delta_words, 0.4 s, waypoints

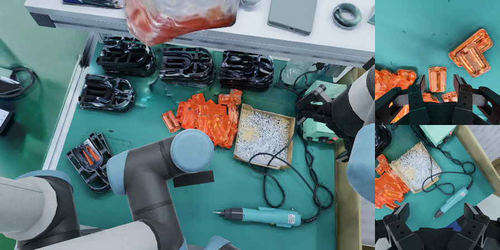R 250 478 143, 0 100 -3, 65 -2 -76, 85. L 1 736 187, -4 97 25, -99 0 -14, 46. Camera 787, 0 94 33, 100 0 0

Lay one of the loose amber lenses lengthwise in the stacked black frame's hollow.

L down 31 away 15 cw 2
